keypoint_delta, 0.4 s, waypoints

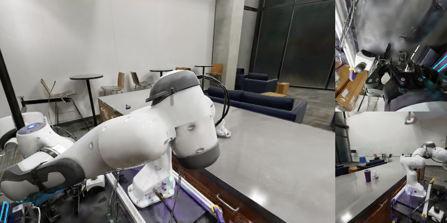R -437 527 475, -13 98 16, -67 3 -74, 57. Camera 618, -1 34 94, 100 2 0

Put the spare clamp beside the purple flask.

R483503487494503499492498489
